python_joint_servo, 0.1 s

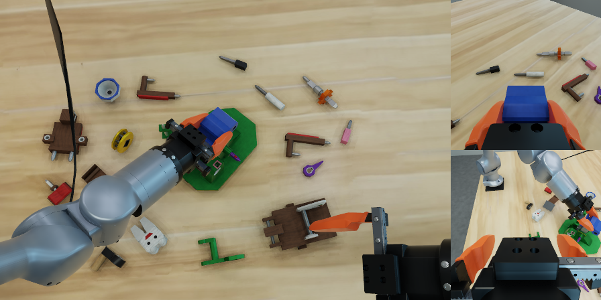R joints 50 73 -70 44 24 -23, 130 -99 309, 8 74 -66, 99 -13 -2, 91. L joints -48 113 -48 -35 4 -1, 375 1 130, 61 -61 -50, -71 -70 -1, 44. Camera 138 1 756, 30 -2 -95, -8 -100 0
right.servo_j([0.870, 1.282, -1.228, 0.765, 0.424, -0.396])
right.gripper.move(0.091)
left.servo_j([-0.844, 1.968, -0.841, -0.613, 0.070, -0.019])
left.gripper.move(0.044)

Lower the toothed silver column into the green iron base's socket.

left.servo_j([-0.842, 1.987, -0.824, -0.644, 0.069, -0.018])
left.gripper.move(0.030)
